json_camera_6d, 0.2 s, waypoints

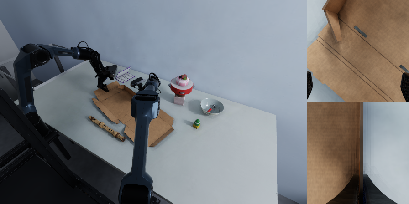R -88 -22 970, -39 33 86, 73 -46 51, 2. L -284 -115 994, 21 59 78, -14 80 -58, 99. Camera 657, 0 -74 -67
{"right": {"position": [-0.088, -0.022, 0.970], "rotation": [-0.561, -0.825, 0.065, 0.729, -0.455, 0.511], "gripper": 0.002}, "left": {"position": [-0.284, -0.115, 0.994], "rotation": [0.968, -0.010, -0.250, -0.141, 0.805, -0.577], "gripper": 0.099}}

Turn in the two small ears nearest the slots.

{"right": {"position": [-0.088, -0.022, 0.970], "rotation": [-0.560, -0.826, 0.063, 0.729, -0.455, 0.511], "gripper": 0.000}, "left": {"position": [-0.312, -0.095, 0.980], "rotation": [0.925, 0.169, -0.342, -0.345, 0.753, -0.561], "gripper": 0.100}}
